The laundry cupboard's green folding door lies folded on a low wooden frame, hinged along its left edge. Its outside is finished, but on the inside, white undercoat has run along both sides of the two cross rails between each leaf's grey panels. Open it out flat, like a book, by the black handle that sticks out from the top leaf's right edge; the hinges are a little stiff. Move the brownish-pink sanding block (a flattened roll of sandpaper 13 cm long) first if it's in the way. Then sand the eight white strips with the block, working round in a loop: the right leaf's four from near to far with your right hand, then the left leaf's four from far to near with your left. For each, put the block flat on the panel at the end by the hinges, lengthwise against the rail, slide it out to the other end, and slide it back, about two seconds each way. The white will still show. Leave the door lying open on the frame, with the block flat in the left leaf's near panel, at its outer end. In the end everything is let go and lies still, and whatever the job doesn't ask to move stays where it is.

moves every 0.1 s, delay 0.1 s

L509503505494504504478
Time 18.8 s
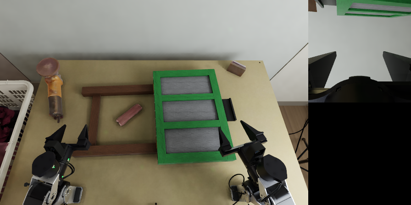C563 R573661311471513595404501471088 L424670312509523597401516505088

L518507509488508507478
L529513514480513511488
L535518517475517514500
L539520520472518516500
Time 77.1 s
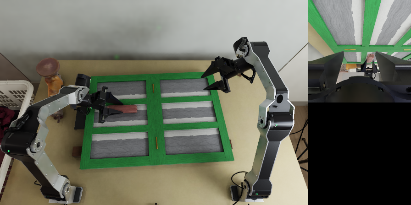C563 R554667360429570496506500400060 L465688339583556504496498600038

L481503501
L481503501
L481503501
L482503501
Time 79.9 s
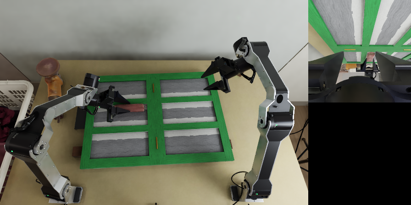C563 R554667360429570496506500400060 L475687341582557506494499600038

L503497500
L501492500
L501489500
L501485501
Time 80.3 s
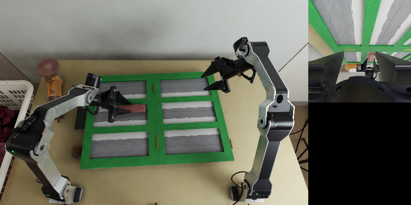C563 R554667360429570496506500400060 L475687340582557504494500600038

L501490501
L501495501
hold
hold
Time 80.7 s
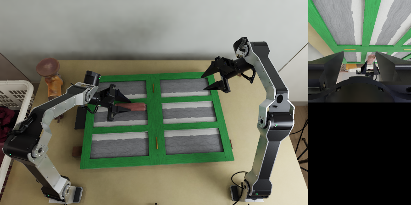C563 R554667360429570496506500400060 L476683340582557505494500600038

hold
L501500494
L501500487
L501500474
L501500465
L502505469
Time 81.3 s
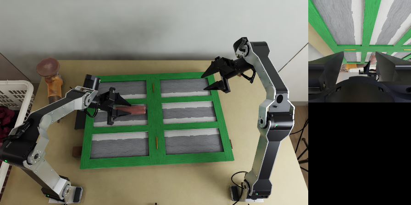C563 R554667360429570496506500400060 L476683336582557505494500600038

L502511478
L501514488
L501513494
L501509495
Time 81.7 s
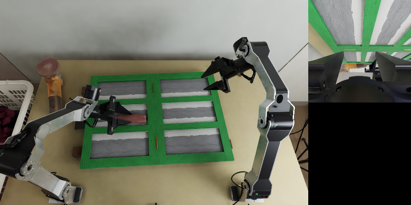C563 R554667360429570496506500400060 L476687327582557505494499600038

L501506494
L500503495
L498503496
L493504496
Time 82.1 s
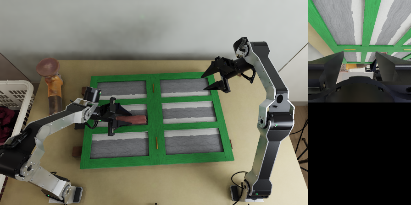C563 R554667360429570496506500400060 L477688326582557506494498600038

L487504496
L483504496
L481504497
L481504498
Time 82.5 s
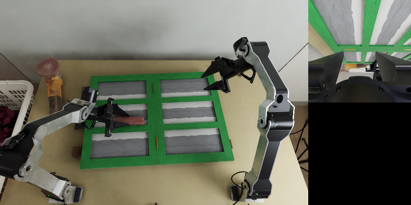C563 R554667360429570496506500400060 L473688325582557505496498600038

L482503498
L482504498
L481504498
L481503499
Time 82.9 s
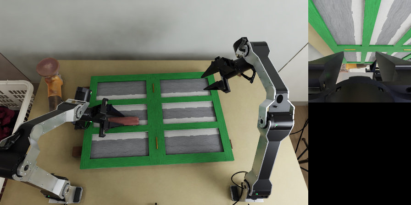C563 R554667360429570496506500400060 L468688325582557505496497600038

L481504499
L482504499
L482503499
L482503499
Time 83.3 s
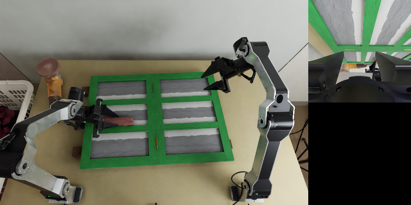C563 R554667360429570496506500400060 L462688324582557505496497600038

L482503499
L482503499
L483503499
L487504499
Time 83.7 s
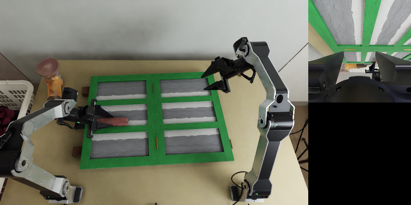C563 R554667360429570496506500400060 L456688324582557505496498600038

L491504499
L496503500
L499503500
L505503500
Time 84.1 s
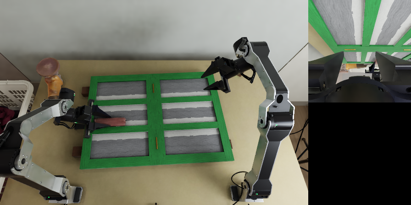C563 R554667360429570496506500400060 L454688323582557505495498600038

L510502500
L514502501
L516503499
L516503498
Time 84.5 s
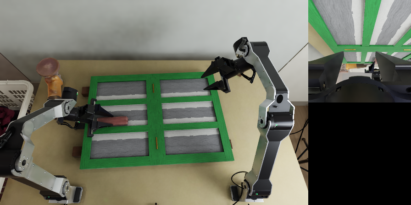C563 R554667360429570496506500400060 L457688325582557506493499600038

L516503497
L516503497
L516503498
L516503498
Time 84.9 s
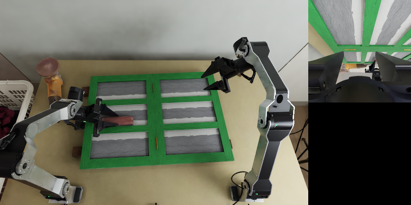C563 R554667360429570496506500400060 L463688325582557506493499600038

L516503498
L516503498
L516503498
L516502498
